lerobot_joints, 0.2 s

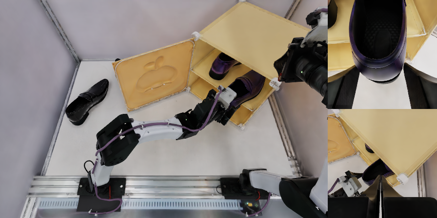R joints 4 72 124 -74 0 0, 255 -285 479, 93 7 -37, 8 -100 1, 0. L joints -65 117 83 21 -16 -2, 296 -221 183, 64 -74 -21, -76 -66 -1, 70. Camera -114 16 859, 51 3 -86, 1 -100 -3
{"right_j1.pos": 3.7, "right_j2.pos": 72.2, "right_j3.pos": 124.5, "right_j4.pos": -74.1, "right_j5.pos": -0.1, "right_j6.pos": -0.3, "right_grip.pos": 0, "left_j1.pos": -64.6, "left_j2.pos": 117.4, "left_j3.pos": 83.3, "left_j4.pos": 21.1, "left_j5.pos": -15.7, "left_j6.pos": -2.5, "left_grip.pos": 82}

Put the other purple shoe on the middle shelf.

{"right_j1.pos": 3.7, "right_j2.pos": 72.2, "right_j3.pos": 124.5, "right_j4.pos": -74.1, "right_j5.pos": -0.1, "right_j6.pos": -0.3, "right_grip.pos": 0, "left_j1.pos": -64.3, "left_j2.pos": 115.4, "left_j3.pos": 84.5, "left_j4.pos": 21.5, "left_j5.pos": -15.5, "left_j6.pos": -1.8, "left_grip.pos": 34}
